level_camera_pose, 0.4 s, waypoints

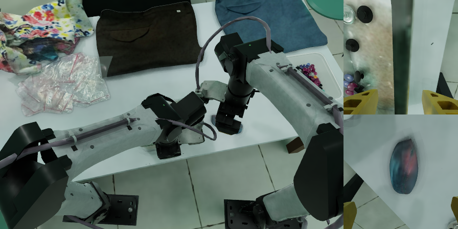R 137 605 273, 1 100 -2, 34 2 94, 93. L -44 659 202, -3 99 12, 18 12 -97, 42. Camera 709, -5 91 40, 100 5 0
R534651318501600498534502594093 L489665301497599512518512403042

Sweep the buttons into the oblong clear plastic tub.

R534650318500600499534500594094 L489652298497599511518511402075
